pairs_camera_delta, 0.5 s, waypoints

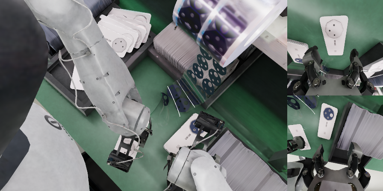R 157 173 808, 21 5 98, 89 40 -21, 81. L -42 124 921, -1 32 95, -93 -36 12, 89. Camera 965, 0 -32 -95

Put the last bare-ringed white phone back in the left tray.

R: position x=+0 y=+0 z=+0 grip=+1 | L: position x=+2 y=+12 z=+42 rotation rx=+0.3 ry=+0.1 rz=-0.5 grip=+1
